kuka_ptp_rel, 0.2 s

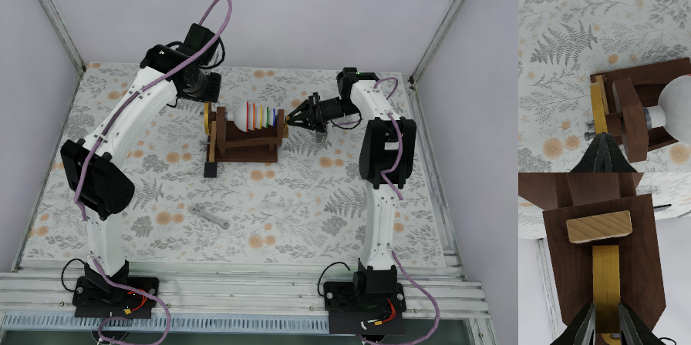R joints 3 136 116 -70 -68 98, 451 -123 134, -6 93 -37, -99 -1 14, 15. L joints -29 113 122 -67 -10 -16, 440 104 249, 53 -8 -85, -16 -99 0, 0. Camera -188 -18 956, 49 -2 -87, 1 -100 3

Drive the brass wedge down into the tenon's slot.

R: PTP_REL {A1 0.18, A2 -0.27, A3 -0.83, A4 1.31, A5 -0.45, A6 0.85}
R: GRIP(0.0)
